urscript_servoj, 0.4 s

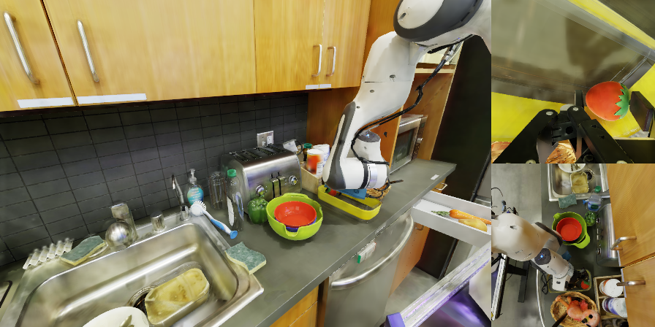R joints 3 31 0 -147 32 211 24, 522 -82 192, 48 -25 -84, 75 62 25, 50. Camera -16 584 630, 85 -39 -35, -44 -90 -6
servoj([0.0540, 0.5417, 0.0013, -2.5609, 0.5581, 3.6885, 0.4254])
rq_move(108)

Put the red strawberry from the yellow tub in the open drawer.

servoj([0.0537, 0.6024, -0.0138, -2.5149, 0.5411, 3.7033, 0.4219])
rq_move(105)
